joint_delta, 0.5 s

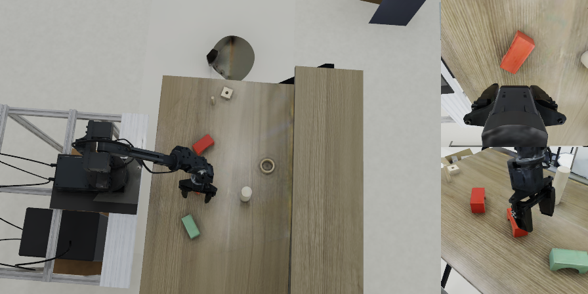R joints 0 1 35 -19 60 -71, 245 -49 64, -9 -32 -94, 99 -16 -4, 49. Camera 318 -226 1323, -1 24 -97, 100 5 0

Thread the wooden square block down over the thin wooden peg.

R449460536511445238501
